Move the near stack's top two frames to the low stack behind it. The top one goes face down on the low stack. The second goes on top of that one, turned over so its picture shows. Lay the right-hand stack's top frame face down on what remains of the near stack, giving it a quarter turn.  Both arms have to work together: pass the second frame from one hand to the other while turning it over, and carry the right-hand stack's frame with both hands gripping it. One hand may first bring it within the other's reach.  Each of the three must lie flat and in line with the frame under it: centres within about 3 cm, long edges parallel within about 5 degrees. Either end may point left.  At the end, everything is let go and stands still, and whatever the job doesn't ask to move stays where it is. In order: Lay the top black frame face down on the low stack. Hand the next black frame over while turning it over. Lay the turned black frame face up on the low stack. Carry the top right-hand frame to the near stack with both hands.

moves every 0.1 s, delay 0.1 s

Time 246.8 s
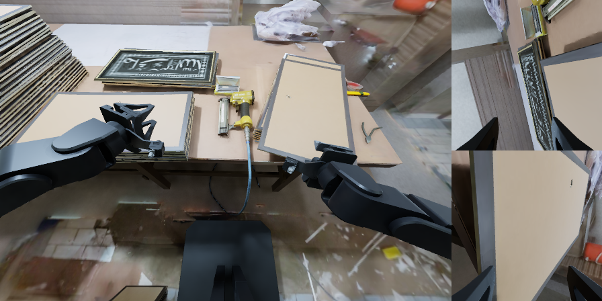C560 R560589301514551585515414550060e632564242 L451570320534531589478594475045e368546238

R494536495498501502500e488523480
R503531504e493515482 L503500502500501499500
R506526509498503499500 L506500504500503499500
R508512520 L513499509501507498500
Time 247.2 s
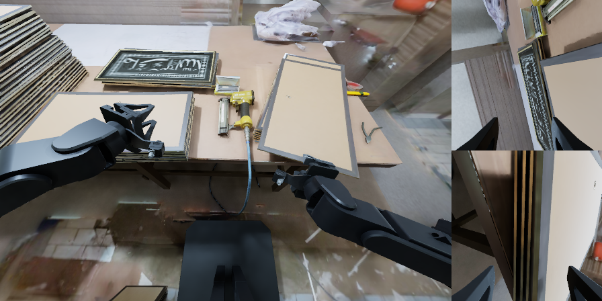C560 R558601298513554583517416552060e628571236 L452570320535531588478594475045e369546239

R509506525 L519498514501510497500
R509500528 L524498519501513496500
R511499527e500500504 L526497522501515495500
R509495521505501498500e499502499 L526498524501515495500
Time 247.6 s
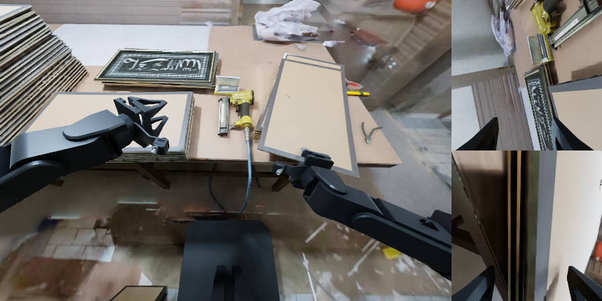C560 R560603306514554583517416552060e628571238 L461569324553529580478595480045e371550244

R507492516509502498500 L527499524501514496500
R502490507512501497487 L527499524501514496500
R501488502514501496487 L528498524501515495500
R498490496513500496483 L527499524501515495505
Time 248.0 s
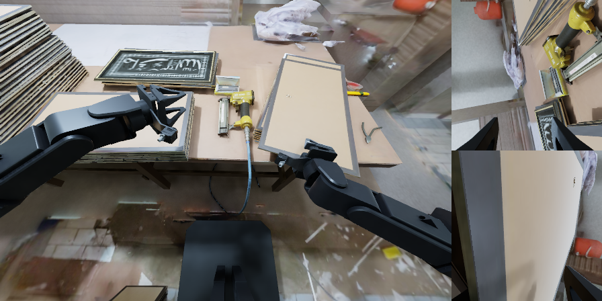C560 R563598312516542589514410541054e628571238 L471568330570525567479597485045e375555252

R496488496515500496490 L527499525501514496505
R495489497514500496478e493512488 L528499525500514496500
R496494496511500497484 L529498525501515495500
R497495497509500498478 L528499525501515496500
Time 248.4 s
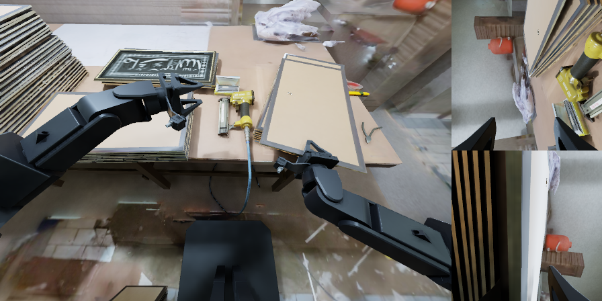C560 R562593310519520596505402519024e626574234 L484566337588518545484598492049e384560265

R499494499509500498487 L528501525499514496500
R499494500507500498489 L528499525500514496500
R499499499504501499491 L529500525501515496500
R499490499505500498491e497505494 L529501526500515496500
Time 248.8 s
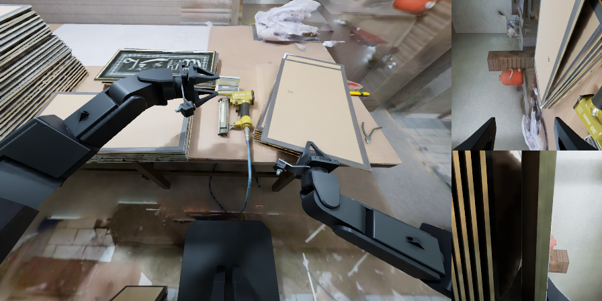C560 R562590310519508598503400508010e625576232 L496565344597511522489599496049e395562278

R498484499506500498492e497504494 L529501527499514497500
R496469497509500499492 L530500526500514497505
R493454496511498499492 L530500526500514496505
R487440493512496501491 L530502526499514497500
